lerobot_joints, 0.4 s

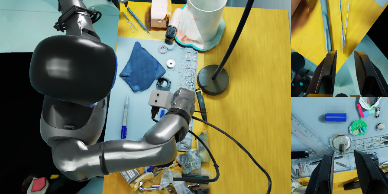R joints -113 -10 118 23 26 -11 51, 250 42 44, -4 0 -100, 23 97 -1, 25. L joints 44 77 24 49 -30 -42 -73, 45 417 50, 20 -29 -94, -82 -57 0, 22. Camera 165 -155 915, -2 27 -96, 100 6 0
{"right_j1.pos": -112.9, "right_j2.pos": -9.9, "right_j3.pos": 118.5, "right_j4.pos": 23.3, "right_j5.pos": 26.0, "right_j6.pos": -11.2, "right_j7.pos": 50.8, "right_grip.pos": 31, "left_j1.pos": 44.1, "left_j2.pos": 76.9, "left_j3.pos": 23.6, "left_j4.pos": 48.6, "left_j5.pos": -30.0, "left_j6.pos": -41.6, "left_j7.pos": -73.3, "left_grip.pos": 27}

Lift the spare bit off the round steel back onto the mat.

{"right_j1.pos": -111.5, "right_j2.pos": -8.7, "right_j3.pos": 119.0, "right_j4.pos": 25.9, "right_j5.pos": 25.3, "right_j6.pos": -12.1, "right_j7.pos": 50.5, "right_grip.pos": 31, "left_j1.pos": 44.1, "left_j2.pos": 76.9, "left_j3.pos": 23.6, "left_j4.pos": 48.6, "left_j5.pos": -30.0, "left_j6.pos": -41.6, "left_j7.pos": -73.3, "left_grip.pos": 28}
